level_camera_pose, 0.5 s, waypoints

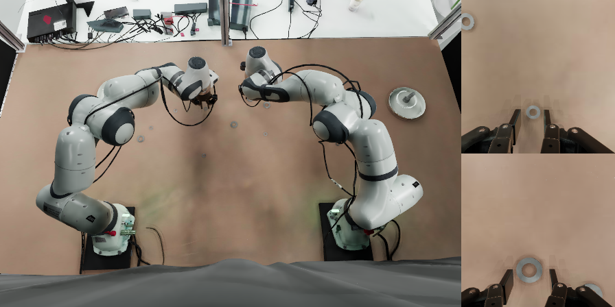R 102 1281 758, 0 100 0, 100 0 2, 48. L -138 1279 701, 0 100 -1, 100 0 3, 31. Camera 1309, 0 95 33, 100 1 0
R525820439500600500600500502048 L465820425500600499600500503031

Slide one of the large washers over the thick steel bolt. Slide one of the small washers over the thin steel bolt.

R524823439500600500600500503048 L465822425500600500600500503031
